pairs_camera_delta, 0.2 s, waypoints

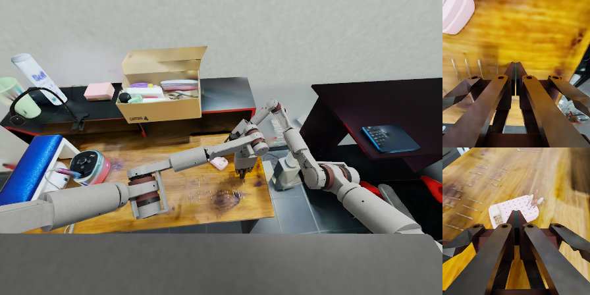R 5 32 861, -64 66 40, -44 -74 51, 0. L 95 130 827, 1 57 82, 99 -14 9, 1. Base. Head 0 55. Camera 765, 1 -58 -82

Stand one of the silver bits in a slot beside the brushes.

R: position x=+1 y=+3 z=+1 rotation rx=+0.1 ry=+0.2 rz=-0.4 | L: position x=+1 y=+0 z=-2 rotation rx=+4.2 ry=-0.7 rz=+0.6 grip=-1 | base forward=+0 left=+0 turn_left=+0.0 | head pan=+0.0 tilt=-0.1
